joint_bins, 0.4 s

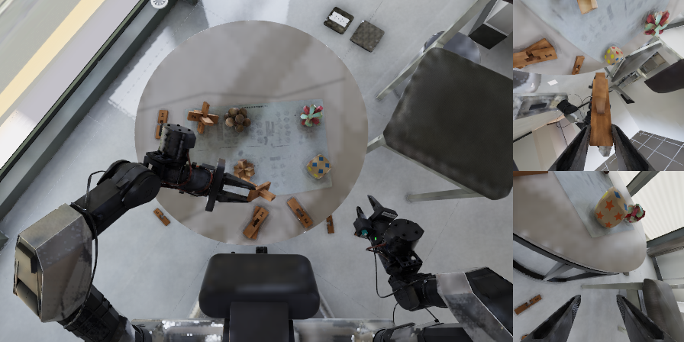R joints 12 84 -7 -63 -10 -64, 316 -290 452, 71 4 -70, 66 -39 65, 45. L joints -30 100 -91 29 -58 -86, 336 28 625, -22 -94 -25, 82 -31 48, 25. Camera 302 0 1161, 15 2 -99, 0 -100 -2

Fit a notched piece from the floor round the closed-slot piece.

101 160 134 106 146 143 124 129 130 131 125 121 158 0
